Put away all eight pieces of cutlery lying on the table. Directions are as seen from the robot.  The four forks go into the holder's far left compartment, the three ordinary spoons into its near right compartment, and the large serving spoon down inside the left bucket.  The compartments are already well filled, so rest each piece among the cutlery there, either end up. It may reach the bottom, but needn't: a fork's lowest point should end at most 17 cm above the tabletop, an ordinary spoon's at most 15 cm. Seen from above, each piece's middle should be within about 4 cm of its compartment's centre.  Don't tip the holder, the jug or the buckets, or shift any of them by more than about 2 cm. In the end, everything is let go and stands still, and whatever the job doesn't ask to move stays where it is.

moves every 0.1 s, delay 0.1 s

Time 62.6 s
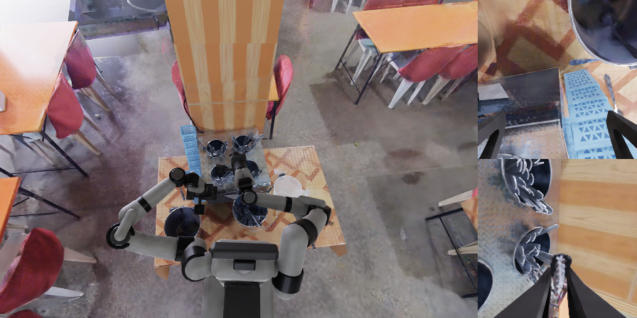C560 R501756408480543588490410542013e584743331 L464785361499600501400499501089e404724302

R488491510496500503490
R488491509496500503490
R487491509496500503490
R490493507497500502490
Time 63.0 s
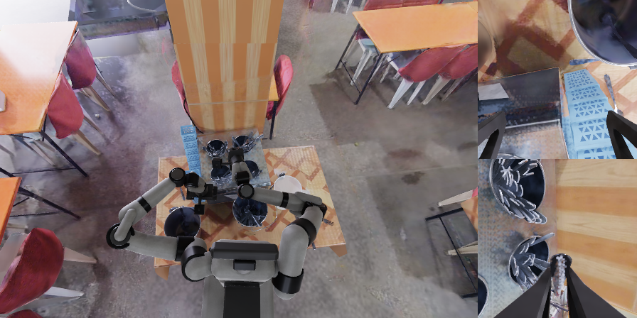C560 R497754411478548585494412548013e580743334 L464785361499600501400499501089e404724302

R490493507497499503490
R489493508496499503490
R489491509495500504490
R487493507494500503490
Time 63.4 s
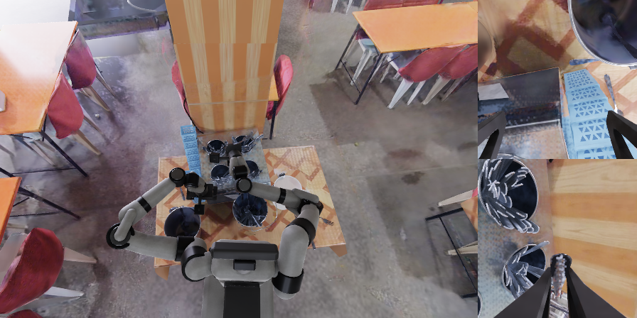C560 R494751415476552582498415553013e577743336 L464785361499600501400499501089e404724302

R488490509495500504490
R487490509495500504490
R491493506497500502490
R490494505496499502490
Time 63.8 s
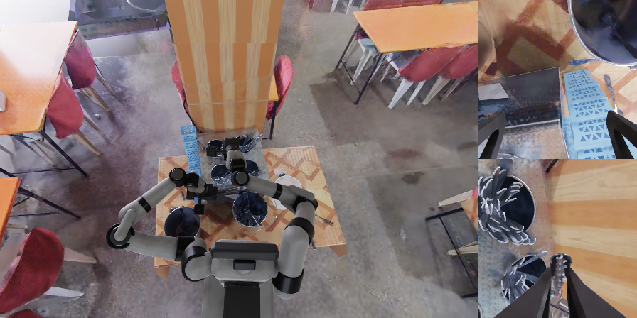C560 R490749418474556579502419559013e572742339 L464785361499600501400499501089e404724302

R490492507495499504490
R489490509494499505490
R487490507494499504490
R487491507494499504490
